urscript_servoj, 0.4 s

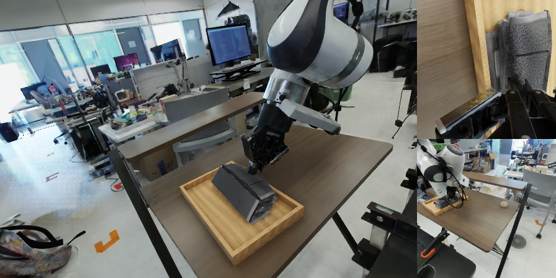R joints -34 53 39 -119 7 167 -3, 589 143 54, 12 52 -85, 18 83 53, 10. Camera 279 424 348, 80 -45 -40, -56 -80 -21
servoj([-0.5974, 0.9262, 0.6777, -2.0737, 0.1184, 2.9205, -0.0515])
rq_move(227)

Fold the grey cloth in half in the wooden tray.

servoj([-0.5971, 0.9218, 0.6808, -2.0766, 0.1267, 2.9193, -0.0549])
rq_move(255)
